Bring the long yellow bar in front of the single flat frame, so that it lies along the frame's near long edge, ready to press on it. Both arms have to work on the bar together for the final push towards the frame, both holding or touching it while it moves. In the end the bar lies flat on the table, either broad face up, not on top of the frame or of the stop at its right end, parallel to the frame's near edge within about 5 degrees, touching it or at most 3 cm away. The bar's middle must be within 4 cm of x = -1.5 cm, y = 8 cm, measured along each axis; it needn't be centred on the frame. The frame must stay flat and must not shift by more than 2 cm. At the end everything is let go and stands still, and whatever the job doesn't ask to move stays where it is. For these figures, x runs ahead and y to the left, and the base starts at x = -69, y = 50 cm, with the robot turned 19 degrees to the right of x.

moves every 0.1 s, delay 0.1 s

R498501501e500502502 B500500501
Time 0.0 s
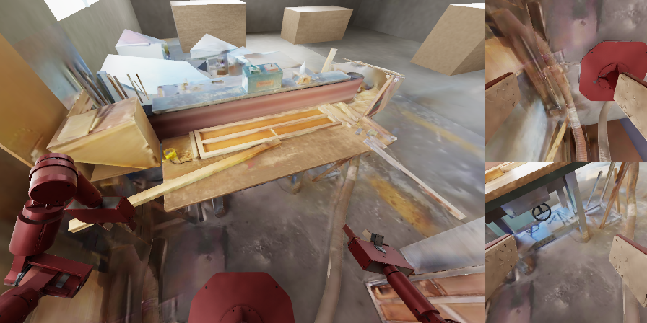C549 R601653304499545589596525488074e605615168 L396643300501599489600499501074e369621266 E500549

R491507505498498501500e498507506
R483512510497495501500e498514514
R474515515496492501500e497519520
R466516520495489502500e496524528
R458516524495486502500e497527535
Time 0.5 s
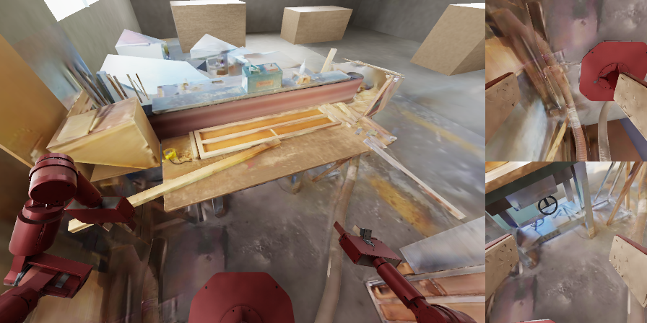C549 R593657309491549587597526495074e605621175 L396643300501599489600499501074e369621266 E500549

R451513528496484501500e496528543
R444510529496480501500e496528550
R439506527496477500500e496526556
R436500526497474498500e496523563
R435495522498471496500e495519567
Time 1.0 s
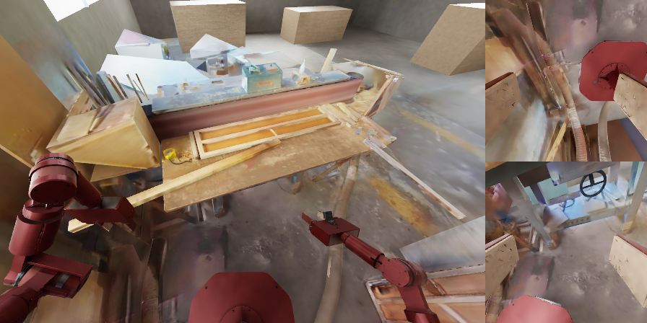C549 R565664323462557573592527528074e604635201 L396643300501599489600499501074e369621266 E500549

R438488520499469495500e495513572
R442482515501468494500e496507573
R449479510502467493500e496500573
R458478504502467491500e496493571
R468476500503468490500e496487569
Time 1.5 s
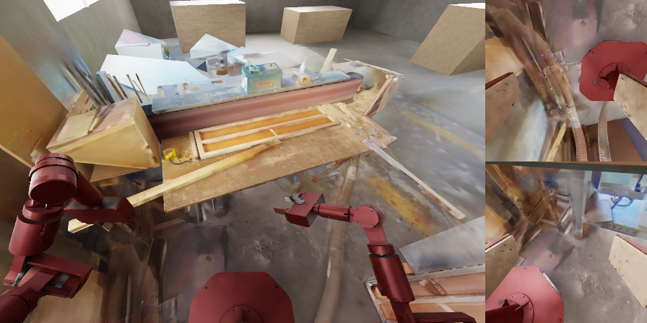C549 R535656331435564540563517576074e602639238 L396643300501599489600499501074e369621266 E500549

R477474499504469489500e496482565
R485474498504470489500e496478561
R494475496504472489500e497475554
R500474497504475489500e498474548
R503476498503479490500e497474541
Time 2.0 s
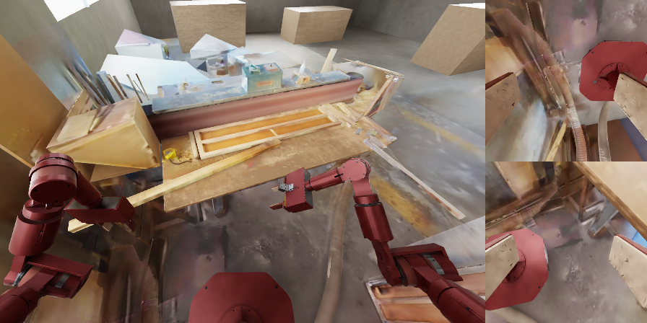C549 R528643329436577508516503599074e600628270 L396643300501599489600499501074e369621266 E500549

R506479498502482492500e498476533
R506484498502486493500e498480525
R505488498502490495500e498485517
R502493498501494497500e498492510
R499498499e498496504
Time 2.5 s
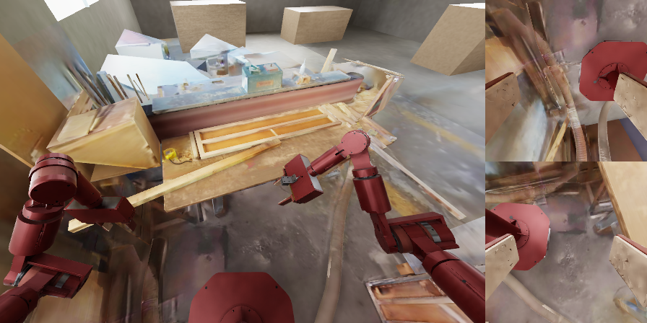C549 R531634329446584495490499599074e600618285 L396643300501599489600499501074e369621266 E500549

R498501499
R498501499
R498501499
R498501498
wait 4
Le499500500
L501500502501504499500e497498500
L501500504501508498500e493497499
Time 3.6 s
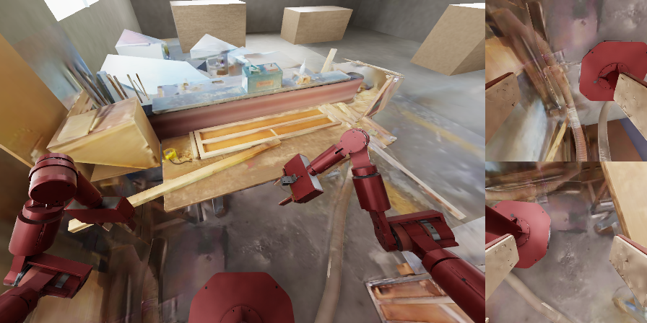C549 R531634328447585495488499599074e599617286 L396643300501599489600499500074e368621266 E500549

L501500505502510497500e489495499
L502499506503514496500e486494498
L502499507503516495500e484492498
L502499507504518494500e482490497
L503498507504520494500e480489497
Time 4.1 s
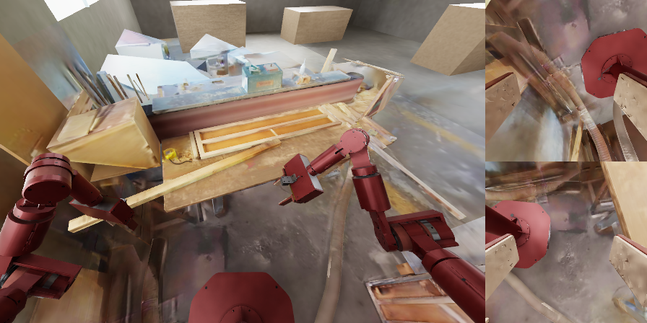C549 R531634328447585495488499599074e599617286 L397643303507599492596492474074e362617265 E500549

L503498507504521494500e480487497
L504497506505522493500e479487495
L504497505506523493500e478486494
L504497505506523493500e478485493
L503496504506522493500e478484493
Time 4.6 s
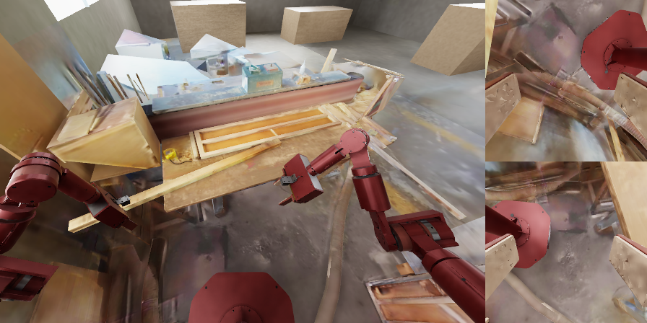C549 R531634328447585495488499599074e599617286 L400642307518598497574484435074e351610263 E500549

L503495503507521493500e479484492
L503494503507520493500e480484491
L504494503507519493500e482484492
L503494502507517494500e483485491
L502494502507516494500e484485491
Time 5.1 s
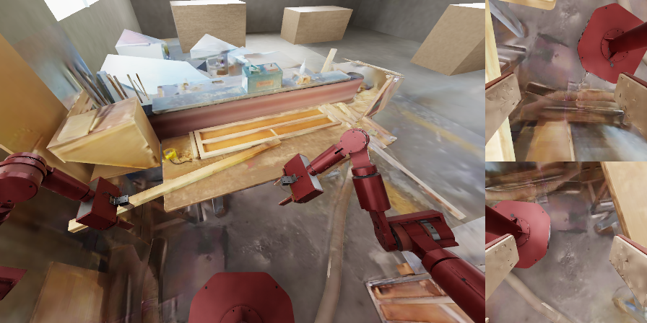C549 R531634328447585495488499599074e599617286 L402639308531595500541487409074e340602258 E500549

L502495502507514495500e486486491
L502495502507511496500e488488491
L501495501506509496500e490490492
L500496501504508496500e493492494
L500497501503506498500e495494496
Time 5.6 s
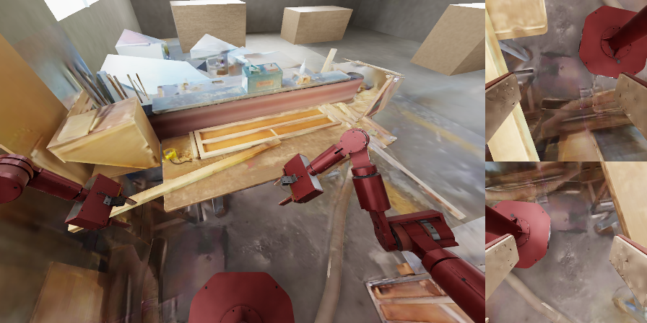C549 R531634328447585495488499599074e599617286 L403636309540592504517497402074e334595254 E500549

L500498501502502499500e497496498
Le499499499
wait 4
B504498504
B509496509
B513494512
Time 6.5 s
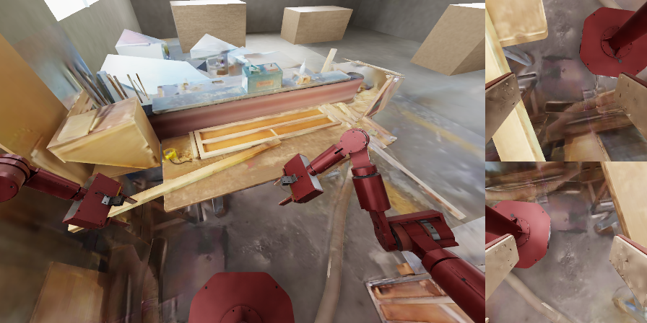C549 R531634329447585495488499599074e599617287 L403635310541591505514499401074e333594253 E500549

B517492514
B518492515
B518491515
B518491515
B518491515
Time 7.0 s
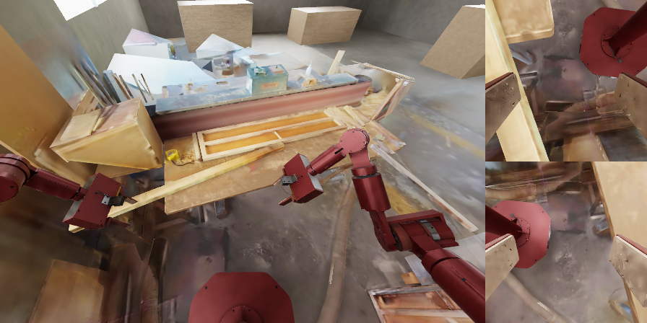C548 R535633328447585495488499599074e603616286 L407634309541591505514499401074e337593252 E500549

B518492515
B518492515
B517492515
B517492515
B517491515
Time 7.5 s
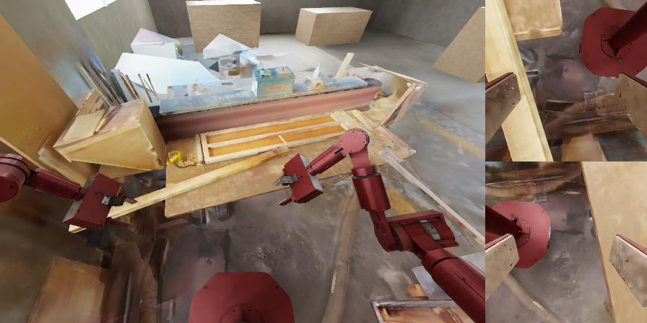C549 R535634330447585494487499599074e604618289 L407636311541591505515499401074e337595253 E500549

B518491515
B518491515
B518491515
B518492515
B517492515
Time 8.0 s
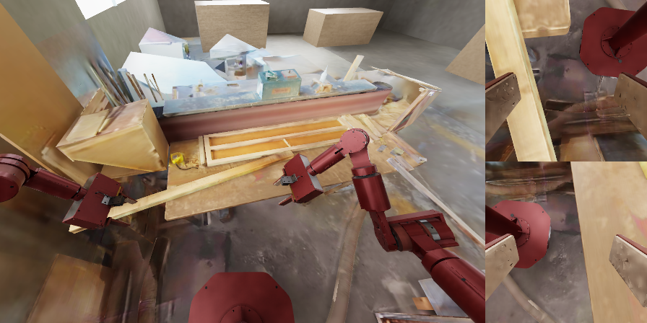C549 R533633327447585494488499599074e602617285 L405635308541591505515499401074e335594251 E500549

B517492515
B517492515
B518491515
B518491515
B518491515
